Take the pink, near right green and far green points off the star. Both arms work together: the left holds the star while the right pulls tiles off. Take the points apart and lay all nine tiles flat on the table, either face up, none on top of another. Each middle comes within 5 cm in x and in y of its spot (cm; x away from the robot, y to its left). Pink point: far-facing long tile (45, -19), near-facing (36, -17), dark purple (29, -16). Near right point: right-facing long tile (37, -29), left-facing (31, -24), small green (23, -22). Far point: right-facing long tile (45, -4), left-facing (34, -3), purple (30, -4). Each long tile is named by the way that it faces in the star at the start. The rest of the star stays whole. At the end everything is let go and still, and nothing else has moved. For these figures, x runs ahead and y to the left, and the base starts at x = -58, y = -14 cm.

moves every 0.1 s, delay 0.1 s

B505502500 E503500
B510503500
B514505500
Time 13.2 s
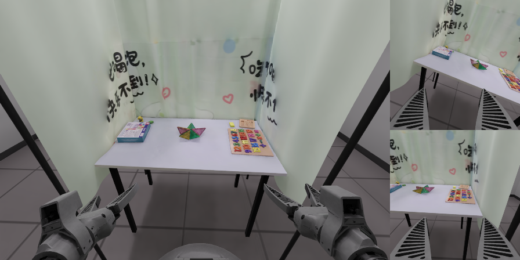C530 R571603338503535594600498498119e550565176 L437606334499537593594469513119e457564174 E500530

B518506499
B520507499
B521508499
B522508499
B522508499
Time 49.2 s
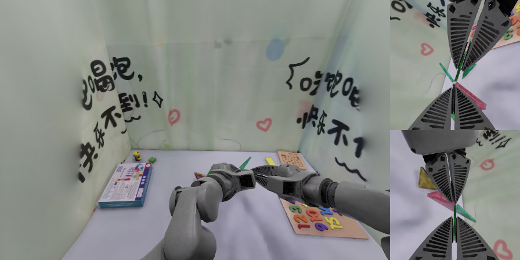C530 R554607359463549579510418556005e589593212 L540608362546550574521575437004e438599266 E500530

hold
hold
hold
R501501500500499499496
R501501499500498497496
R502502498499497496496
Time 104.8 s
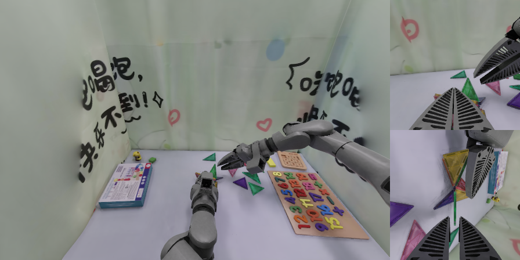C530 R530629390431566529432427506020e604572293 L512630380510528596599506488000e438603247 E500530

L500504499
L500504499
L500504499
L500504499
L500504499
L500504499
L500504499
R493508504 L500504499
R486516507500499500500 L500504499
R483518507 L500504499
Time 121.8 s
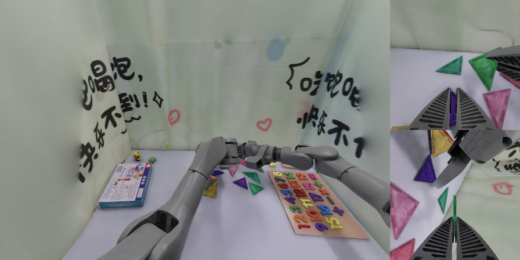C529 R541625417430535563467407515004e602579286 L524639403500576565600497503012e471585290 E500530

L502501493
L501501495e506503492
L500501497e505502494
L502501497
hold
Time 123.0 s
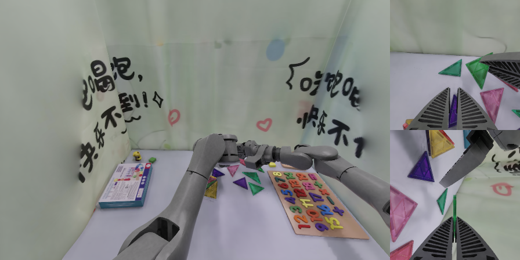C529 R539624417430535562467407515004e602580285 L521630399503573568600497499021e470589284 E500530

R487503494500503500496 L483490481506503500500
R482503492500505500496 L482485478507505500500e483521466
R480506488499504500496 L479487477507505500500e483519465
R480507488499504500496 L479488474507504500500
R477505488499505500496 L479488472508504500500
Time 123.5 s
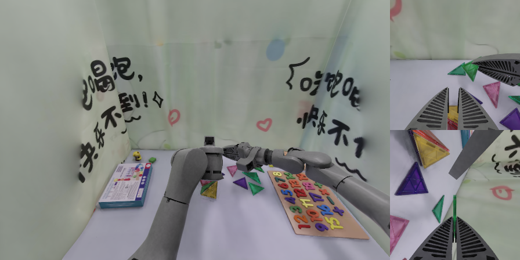C530 R530624414434535566467407516004e602585277 L513622389509564576600496492021e461598269 E500530

R476505488499505500496 L480490474507503501500
R478511489499505500496 L482491472507503500500
R480518490499504500496 L483489470508502499500
R482519490499503500496 L484491471507502500500e472505458
R488518493 L485494475506502500500e477502462
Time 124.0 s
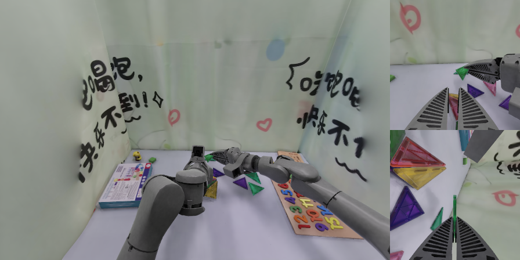C530 R521628409438535570469407519004e599590271 L505616377512554583599497487021e447603255 E500530

R494516497 L490496477505501499500
R498514499 L491497481505501500500
R499512499 L493497485504501500500
R499510499 L493497488
R500509499 L495497490502500500500
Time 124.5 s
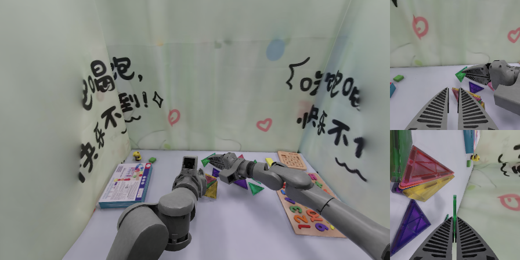C530 R517634408439535571469407520004e596592269 L501614367515547587599497485021e437602241 E500530

R500508499 L496497493
R500506500 L498499495502500500500
R501507500 L498499498
R501508500 Le502500495
R501508500 Le505501496
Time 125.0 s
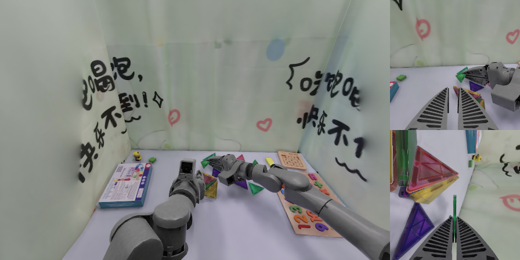C530 R517636408439536571469407520004e596592269 L499613365515545588599498485021e434602237 E500530

R501508500
R501506500
R500504500
R499502500
R500502499
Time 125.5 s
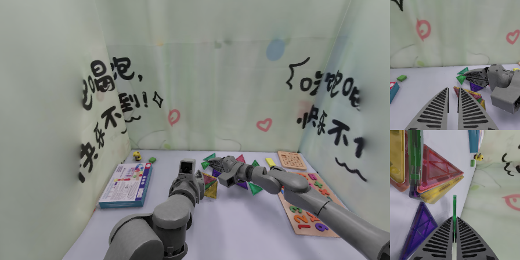C530 R517638408439536571469407520004e595593269 L499613365515545588599498485021e435602237 E500530

R500502499
R500502499
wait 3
R500501500500501500518
R500501500500501500518
R500500500500501500515
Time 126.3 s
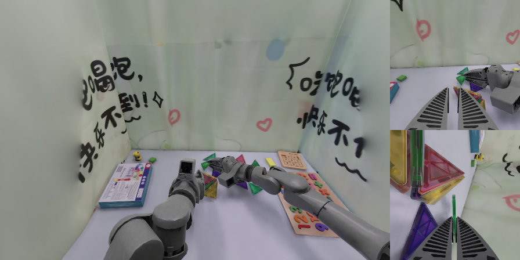C530 R517638408440536571469407520019e595593269 L499613365514545588599498485021e435602237 E500530

hold
hold
hold
hold
R502498499494500495500
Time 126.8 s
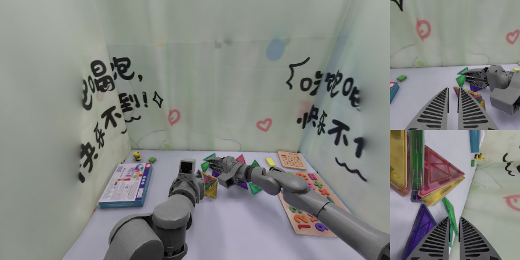C530 R517638408440536571469407521021e596593268 L499613365514545588599498485021e435602237 E500530

R503496498488500489500
R510491490492500493500
R517487484
R523483472503505502500
R524472467506510504500
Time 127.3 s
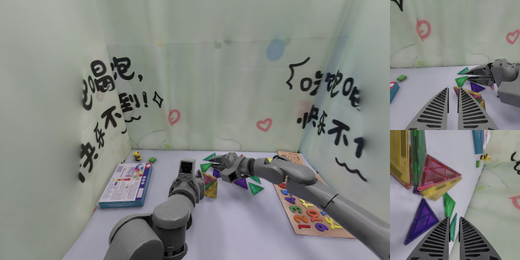C530 R522634403444547569462412529021e600591266 L499613365514545588599498485021e435602237 E500530

R522467462506511506500
R522468460506511506500
R512485473503507503500
R502503485
R500504497
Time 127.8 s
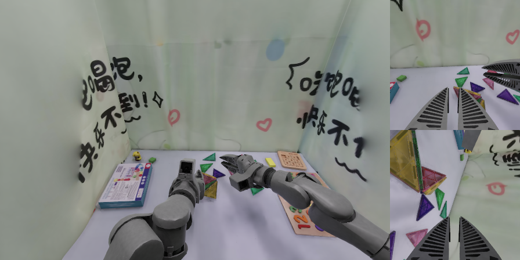C530 R532620390453536581473407525021e607590244 L499613365515545588599498485021e435602237 E500530

hold
hold
hold
hold
hold
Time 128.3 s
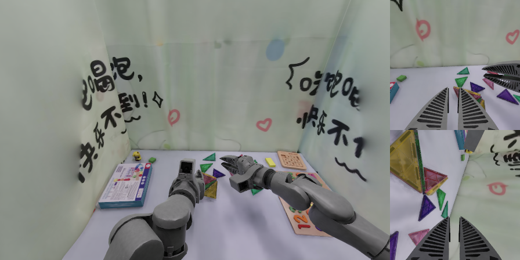C530 R532620390453536581473407526021e607590243 L499613365514545588599498485021e435602237 E500530

hold
hold
hold
hold
hold
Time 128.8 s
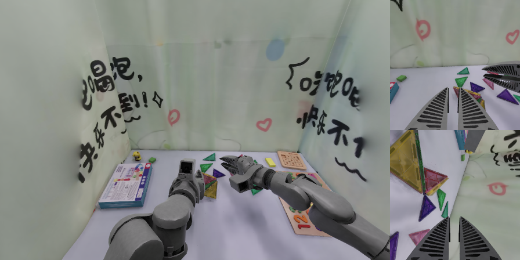C530 R532620390453536581473407526021e607590243 L499613365514545588599498485021e435602237 E500530

hold
hold
hold
hold
hold
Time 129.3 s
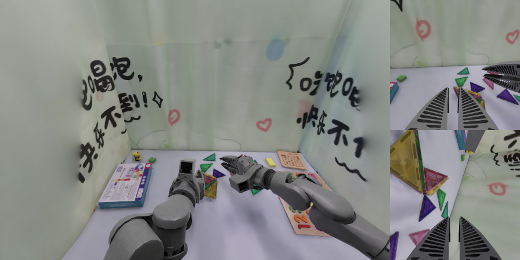C530 R532620390453536581473407526021e607590243 L499613365514545588599498485021e435602237 E500530

done
